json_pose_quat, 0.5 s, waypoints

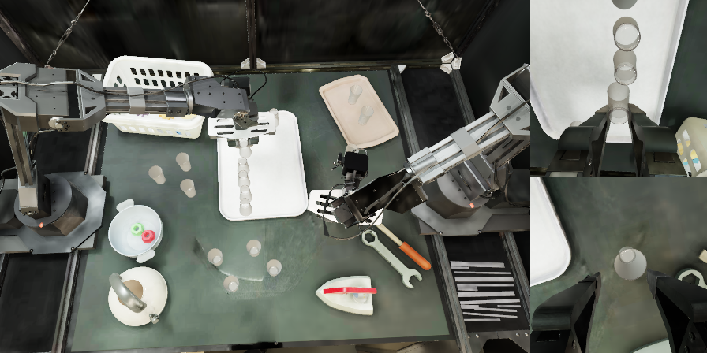R -42 -185 65, 29 -6 -96, -25 -97 -1, 52. L 145 27 66, 18 -2 -98, -3 100 -3, 26. Camera -295 -3 842, 41 -2 -91, -5 -100 0
{"right": {"position": [-0.042, -0.185, 0.065], "rotation": [0.012, 0.981, -0.126, 0.147], "gripper": 0.052}, "left": {"position": [0.145, 0.027, 0.066], "rotation": [0.090, -0.017, 0.996, -0.013], "gripper": 0.026}}

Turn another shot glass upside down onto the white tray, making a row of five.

{"right": {"position": [-0.036, -0.192, 0.047], "rotation": [0.019, 0.980, -0.128, 0.151]}, "left": {"position": [0.140, 0.032, 0.050], "rotation": [0.086, -0.017, 0.996, 0.001], "gripper": 0.020}}
